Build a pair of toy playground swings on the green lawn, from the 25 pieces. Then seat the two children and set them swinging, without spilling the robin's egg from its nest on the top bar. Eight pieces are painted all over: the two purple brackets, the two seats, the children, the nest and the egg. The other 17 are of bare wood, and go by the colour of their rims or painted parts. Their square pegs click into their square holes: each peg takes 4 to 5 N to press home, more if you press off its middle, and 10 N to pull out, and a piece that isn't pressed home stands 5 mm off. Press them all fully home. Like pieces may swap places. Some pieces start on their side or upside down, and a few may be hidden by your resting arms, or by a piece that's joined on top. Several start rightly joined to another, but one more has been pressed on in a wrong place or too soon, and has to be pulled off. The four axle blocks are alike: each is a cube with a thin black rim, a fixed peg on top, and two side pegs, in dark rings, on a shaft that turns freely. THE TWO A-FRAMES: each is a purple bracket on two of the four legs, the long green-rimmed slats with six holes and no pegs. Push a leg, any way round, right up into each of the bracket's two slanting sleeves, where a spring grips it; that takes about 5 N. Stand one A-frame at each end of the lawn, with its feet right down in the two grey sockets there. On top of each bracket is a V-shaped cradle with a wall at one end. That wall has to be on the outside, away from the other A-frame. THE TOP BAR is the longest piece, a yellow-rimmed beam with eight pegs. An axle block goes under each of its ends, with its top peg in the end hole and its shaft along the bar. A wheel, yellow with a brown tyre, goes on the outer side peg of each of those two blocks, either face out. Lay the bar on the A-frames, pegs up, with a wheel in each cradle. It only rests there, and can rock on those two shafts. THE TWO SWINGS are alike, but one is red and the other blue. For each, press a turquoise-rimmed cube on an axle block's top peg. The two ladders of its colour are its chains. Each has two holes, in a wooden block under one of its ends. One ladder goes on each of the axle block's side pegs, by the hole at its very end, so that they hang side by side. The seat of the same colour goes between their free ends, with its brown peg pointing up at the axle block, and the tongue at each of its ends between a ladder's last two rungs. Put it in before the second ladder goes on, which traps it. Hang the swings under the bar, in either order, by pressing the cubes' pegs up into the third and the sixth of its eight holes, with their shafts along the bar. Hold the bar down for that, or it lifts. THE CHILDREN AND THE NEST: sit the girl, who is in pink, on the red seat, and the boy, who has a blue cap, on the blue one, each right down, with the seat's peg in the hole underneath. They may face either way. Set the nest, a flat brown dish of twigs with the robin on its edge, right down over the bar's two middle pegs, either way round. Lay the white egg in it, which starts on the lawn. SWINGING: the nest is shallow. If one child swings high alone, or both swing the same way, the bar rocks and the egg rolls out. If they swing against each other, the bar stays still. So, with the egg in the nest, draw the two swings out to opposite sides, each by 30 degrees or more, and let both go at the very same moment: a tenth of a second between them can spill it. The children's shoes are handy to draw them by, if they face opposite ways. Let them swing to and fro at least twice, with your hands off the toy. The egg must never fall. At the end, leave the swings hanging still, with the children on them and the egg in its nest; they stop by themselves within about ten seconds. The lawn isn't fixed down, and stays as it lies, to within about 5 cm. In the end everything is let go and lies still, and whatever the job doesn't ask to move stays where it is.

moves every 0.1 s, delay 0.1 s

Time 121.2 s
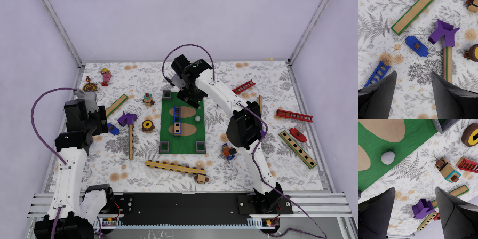C560 R523709394509595530547469583059 L417696359491565576599501510052

R529497522495472487500
R529498520494472488505
R529499520493472488505
R527500520492472489500
R527502519491472489500
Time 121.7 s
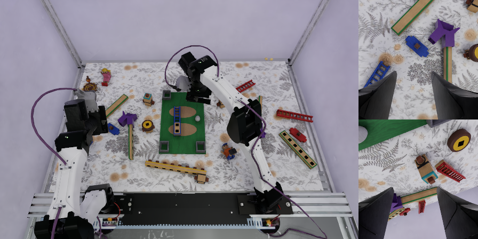C560 R532710401515595526515472595064 L417696359491565576599501510052

R527506516490472489500
R527508514489473489500
R524510512488475491500
R521513510488478492500
R518513508489481494500
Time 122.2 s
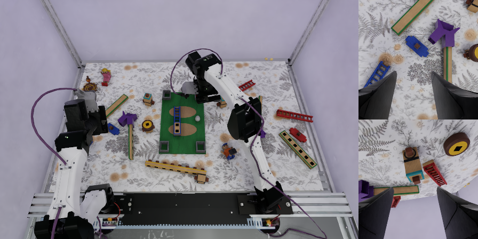C560 R540714406521596518485485598064 L417696359491565576599501510052

R513507505492486496500
R510504503494490498500
R508504502495493498500
R508506501495495499500
R508509501495496499500
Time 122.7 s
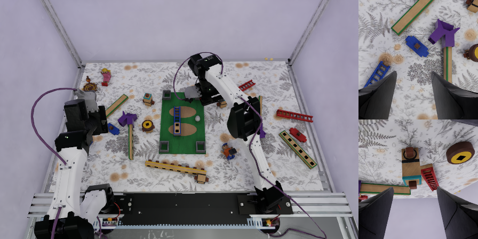C560 R542718406523596514473493596064 L417696359491565576599501510052

R509509501495497499500
R509509500495497499500
R509508500495497499500
R508505500496498499500
R507504499497498500500
